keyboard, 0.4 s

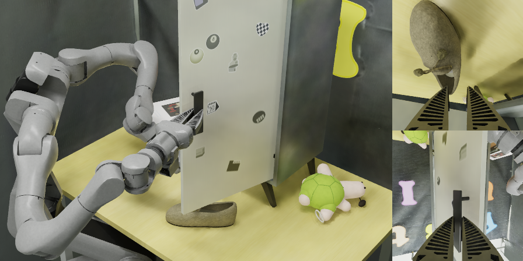R 1 897 1541, 44 -1 90, -90 1 44, 16. L 35 1298 1720, 69 70 -16, 22 0 98, 40. Camera 1419, 0 53 85, 100 0 0

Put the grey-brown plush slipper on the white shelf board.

R> x5 L> d10 f21 s2 x1
